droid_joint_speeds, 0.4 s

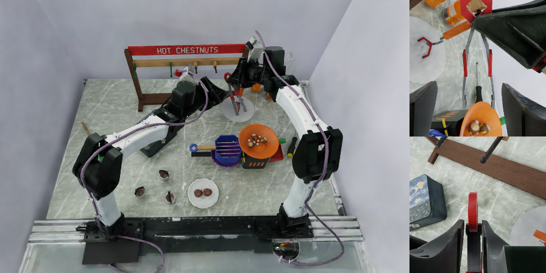R joints 11 106 96 -19 -31 9, 490 -118 273, 65 64 -41, 52 -77 -37, 14. L joints -40 102 77 13 -1 -54, 418 -66 265, 77 -60 -21, -24 -57 79, 62. Camera -175 17 953, 52 -4 -85, -2 -100 3

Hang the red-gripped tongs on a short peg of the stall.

[0.01, 0.09, 0.14, -0.03, -0.07, -0.09, 1.00, 0.00, 0.00, 0.01, -0.01, 0.00, 0.00, 0.31]
